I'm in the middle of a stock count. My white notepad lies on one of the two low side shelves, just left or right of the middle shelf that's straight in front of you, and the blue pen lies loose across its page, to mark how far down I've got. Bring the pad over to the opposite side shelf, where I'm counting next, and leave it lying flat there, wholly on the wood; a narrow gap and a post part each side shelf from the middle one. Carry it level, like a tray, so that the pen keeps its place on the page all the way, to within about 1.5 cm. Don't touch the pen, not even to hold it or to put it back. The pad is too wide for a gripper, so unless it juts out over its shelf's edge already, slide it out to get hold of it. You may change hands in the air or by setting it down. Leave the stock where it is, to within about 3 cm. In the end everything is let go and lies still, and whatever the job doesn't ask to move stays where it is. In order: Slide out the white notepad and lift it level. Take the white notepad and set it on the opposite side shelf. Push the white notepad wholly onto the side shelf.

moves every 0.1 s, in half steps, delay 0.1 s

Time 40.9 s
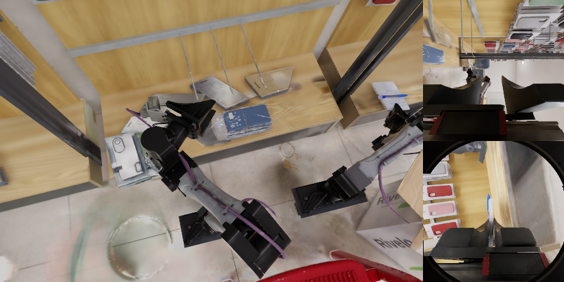C569 R694755389554519582489598485009 L503664340551500586499400501049

R496498499
R496498499
R496500499
R496498499
R496500499
R496502499
R496502499
hold
R496508499
R496516499497498501492
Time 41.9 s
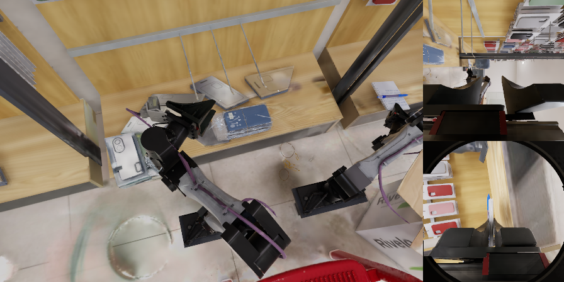C569 R694754389554518582489598486009 L503664340551500586499400501049

R498526499
R500526500
R504522501
R504518501
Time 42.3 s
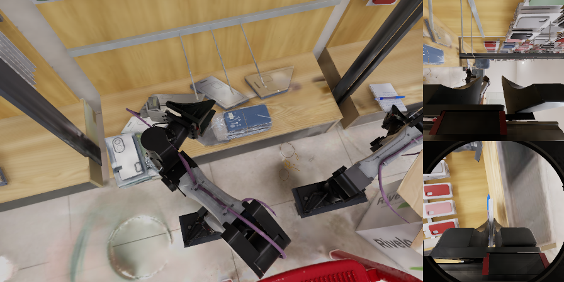C569 R693759389554520582488598484009 L503664340551500586499400501049

R506514502498500499492
R504514501
R506510502
R504514501
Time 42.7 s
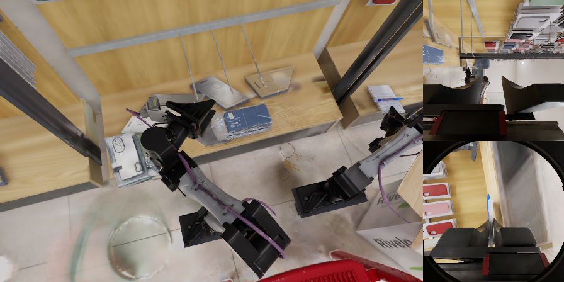C569 R694761389553520582489598484009 L503664340551500586499400501049

R502518501
R501516498
R501514498
R501514498
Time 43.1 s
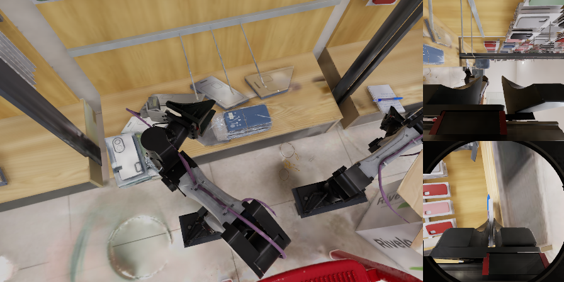C569 R694761389553519582490598484009 L503664340551500586499400501049

R501514498
R499514496
R499514496
R499514496
R499514497
R499514496
R499514496
R499514496
R499514496
R499514496
R499512496
R499512496
R499512497
R499512497497500503514
R497512497497500503508
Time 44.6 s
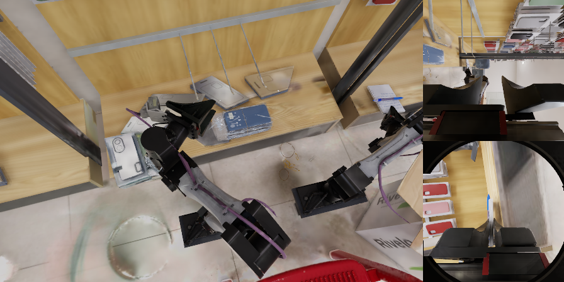C569 R694762390553519583490598484010 L503664340551500586499400501049

R499508497497500503505
R503494499
R506488502
R506488502
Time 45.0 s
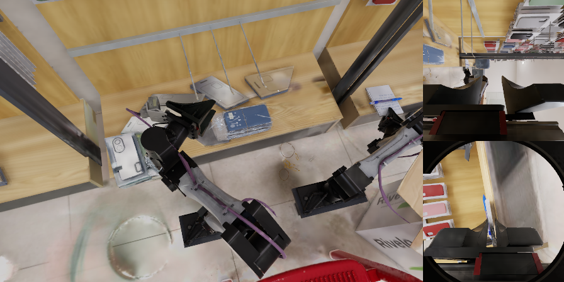C569 R693765389553522582487598482016 L503664340551500586499400501049

R506488500
R506486502501502498514
R506488502501502498514
R506486502501502498508
R504486501
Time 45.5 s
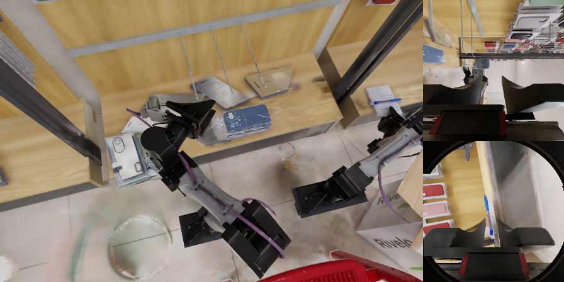C569 R693765389553522582487598482030 L503664340551500586499400501049

R504486501
R504486501
R504486501503500499516
R504486501503500499516
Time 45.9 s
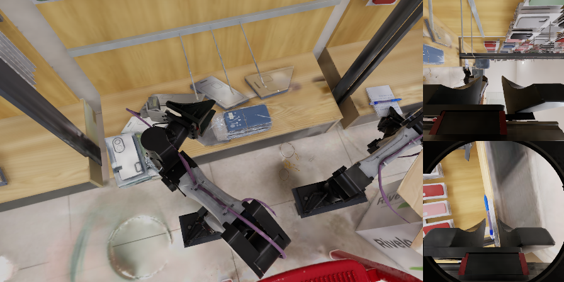C569 R693765389553522582487598482033 L503664340551500586499400501049

R504488501501500498509
R504488501
R504488501
R504486501
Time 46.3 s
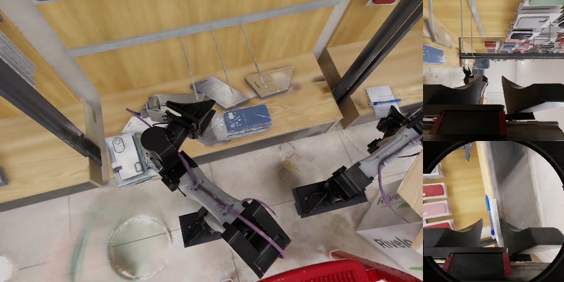C569 R693765389553522582487598482046 L503664340551500586499400501049

R504486501503500499516
R504488501503500499516
R504488501501500498509
R504488501
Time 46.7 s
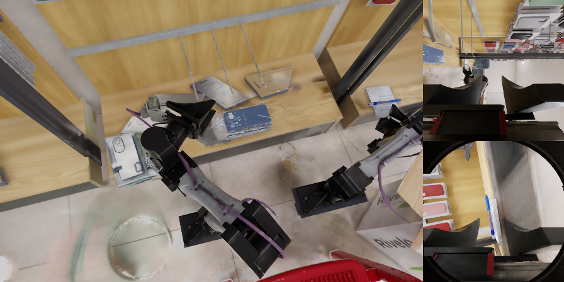C569 R693765389553522582487598482061 L503664340551500586499400501049

R506488502
R504488501
R519488493501512498517
R534490486499522496517
R559474481499534491518
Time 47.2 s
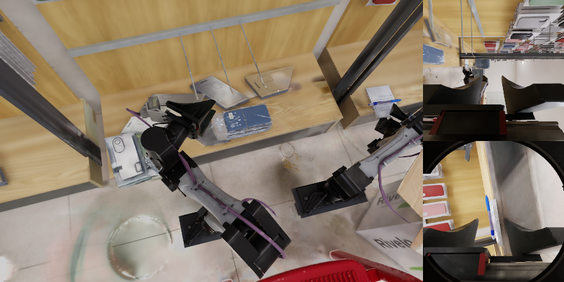C569 R694765388555522580487598482078 L503664340551500586499400501049

R578454479497542489509
R582458459492546487505
R585460443484548484500
R567460454488536486500
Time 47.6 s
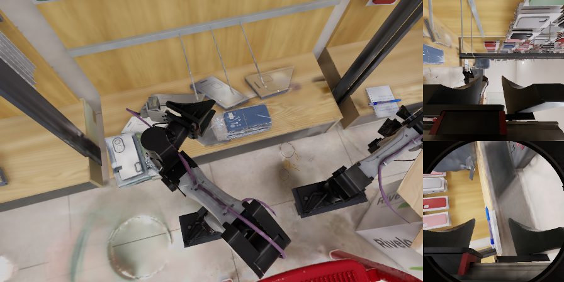C569 R701765384568524569486597480086 L503664340551500586499400501049

R558456464480524483500
R554448469471514478500
R547434479467502473500
R542424488466494468500
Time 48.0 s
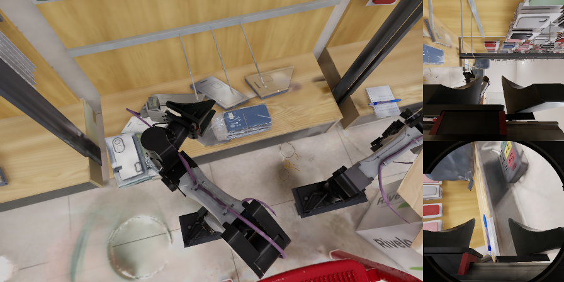C569 R705765380574530560488594468086 L503664340551500586499400501049

R530426491466488470500
R523432488465484472500
R518434489465480472500
R514432490465476472500
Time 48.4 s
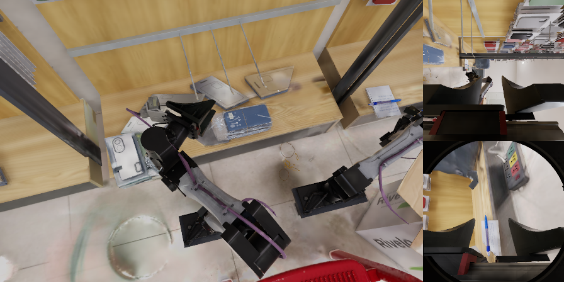C569 R708759379573534559500586449086 L503664340551500586499400501049

R509430490467474471500
R507430492470472469500
R505434491470472469460
R502440488469470471460
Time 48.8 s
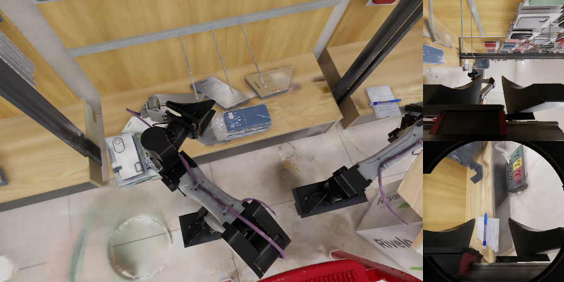C569 R707754379568538562517575436078 L503664340551500586499400501049

R500442487471470472460
R502440488472470470460
R502444488474468469462
R502448488474468469482
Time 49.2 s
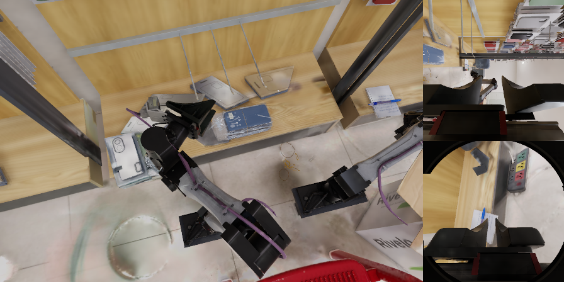C569 R705751378562543566534561428009 L503664340551500586499400501049

R509448492476468465500
R518446497478468464500
R510476495477466467500
R506500494475466473500
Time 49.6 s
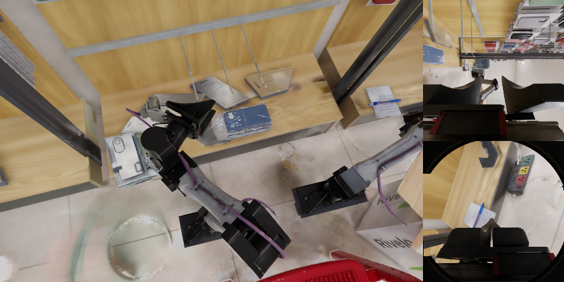C569 R702750377554547570555543428000 L503664340551500586499400501049

R512494495484476478500
R510494507485474476500
R505502518485470474500
R505514518481464473500
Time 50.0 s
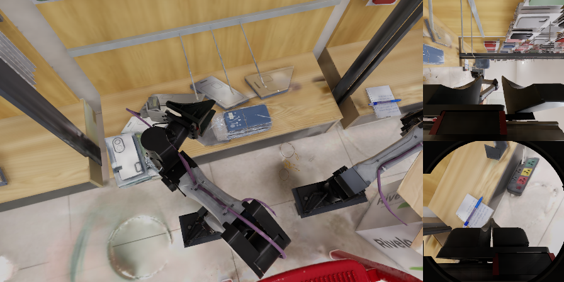C569 R702752377550549571567531432000 L503664340551500586499400501049

R503526516479462472500
R500530515481464475500
R500524515485468476500
R501518515490472480500
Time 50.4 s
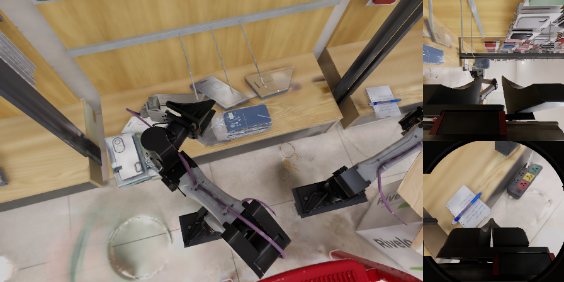C569 R702756377544552573580516441000 L503664340551500586499400501049

R502510513492478485500
R500510513494480487500
R502510513495482488500
R501510515495482488500
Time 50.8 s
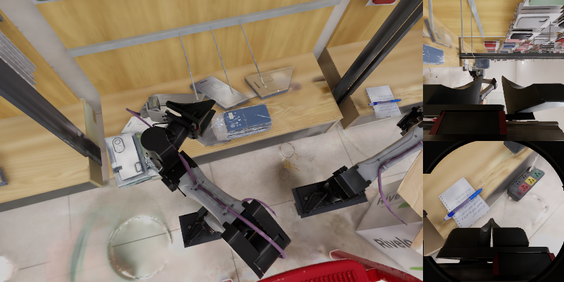C569 R702759378540553575586506449000 L503664340551500586499400501049

R500506513498486493500
R498500512499490496500
R502494513503494497500
R504490514503496497500
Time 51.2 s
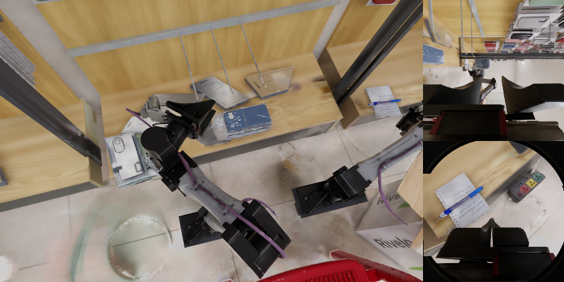C569 R702761378538553575589501454000 L503664340551500586499400501049

R504490514505496497500
R505490512
R505490512
R505492512
R505492512
R505492512
R505492512
R505490512
R503492509
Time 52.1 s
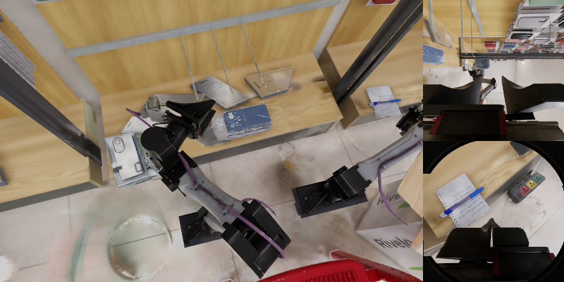C569 R702760379538553576589501455000 L503664340551500586499400501049

R502496507
R503496505
R501498504
R501498504
R501498504
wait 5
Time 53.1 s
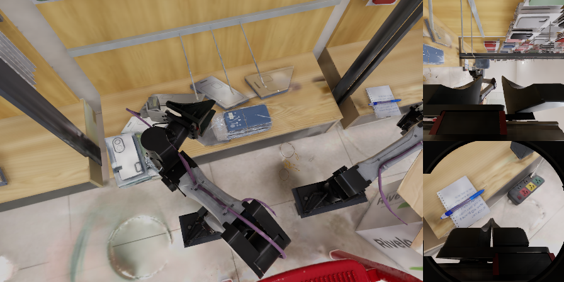C569 R703760380538552577590501455000 L503664340551500586499400501049

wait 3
R497506503
R494512506
R489518507
R492514504
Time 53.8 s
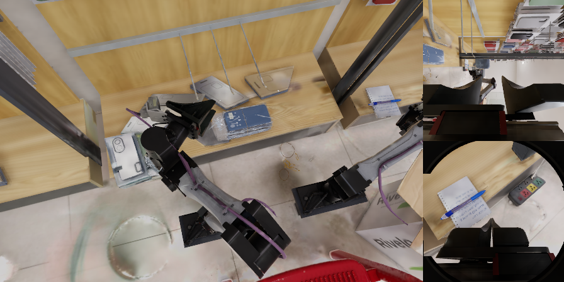C569 R702761381537551578590501456000 L503664340551500586499400501049

R495512503
R497510503
R497514503
R497514503
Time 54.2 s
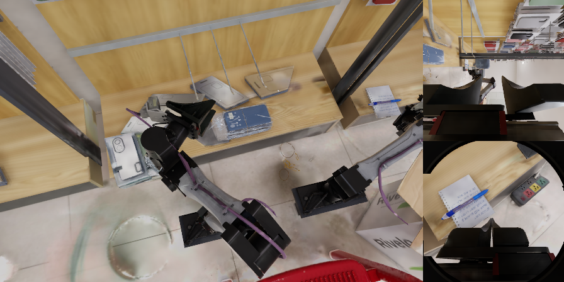C569 R700762382536551578590501457000 L503664340551500586499400501049

R500510500497506501500
R503504497498506499500
R506502496498506499500
R506502494
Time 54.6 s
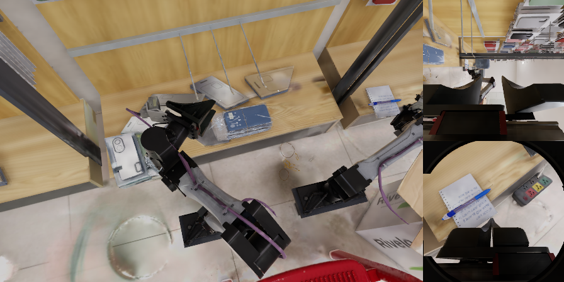C569 R699764383536551578591501458000 L503664340551500586499400501049

R504504493
R504504493
R504504493
R504504493
R504504493
R504502495
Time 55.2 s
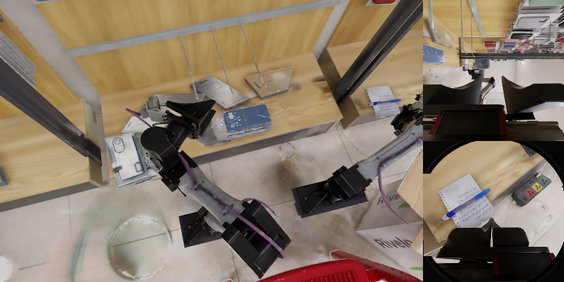C569 R700764383537551578590501457000 L503664340551500586499400501049

R502502494
R501502496
hold
hold
